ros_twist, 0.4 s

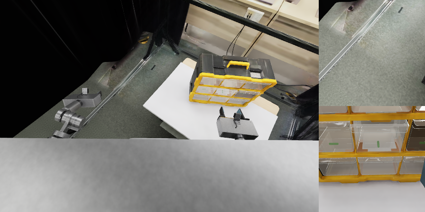R 353 -367 237, 94 -10 -32, -11 -99 -1, 81. L 482 393 179, 74 0 -67, 2 -100 2, 82. Base. Camera 75 -1 890, 42 0 -91, 1 -100 0

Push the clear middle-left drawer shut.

right_twist: {linear: {x: -0.056, y: -0.036, z: 0.025}, angular: {x: -0.04, y: -0.14, z: 0.00}}
right_gripper: {position: 0.082}
left_twist: {linear: {x: 0.000, y: 0.000, z: 0.000}, angular: {x: 0.00, y: 0.00, z: 0.00}}
left_gripper: {position: 0.082}
cmd_vel: {linear: {x: 0.000, y: 0.000}, angular: {z: -0.002}}
